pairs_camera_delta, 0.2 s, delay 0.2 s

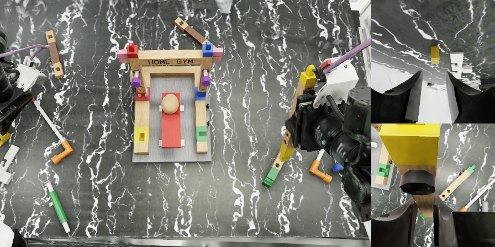R 215 -6 633, -21 -47 86, 97 -17 14, 20. L -447 4 788, -15 53 83, 85 49 -16, 31. Camera 803, 2 -34 -94

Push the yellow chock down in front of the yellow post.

R: position x=-6 y=-21 z=-12 rotation rx=+5.3 ry=-3.6 rz=+0.9 grip=-13 | L: position x=+0 y=+0 z=+2 rotation rx=+0.2 ry=+0.0 rz=-0.1 grip=-1
